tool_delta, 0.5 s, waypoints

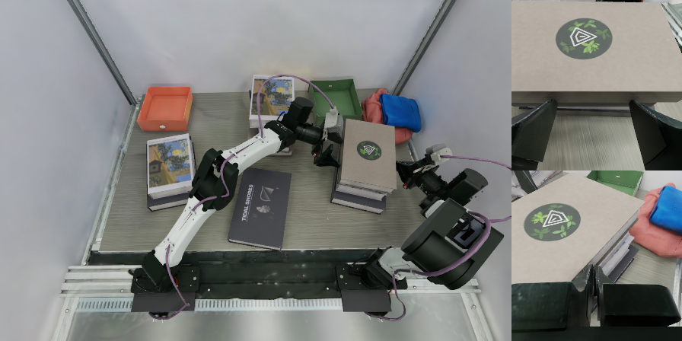R 434 707 430, -41 12 90, 91 -1 42, 0. L 259 710 480, 95 23 -23, -23 -1 -97, 92. Camera 853, -1 87 50, 100 2 0

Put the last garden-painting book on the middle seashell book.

R581516505497508490516 L557496435509500502485
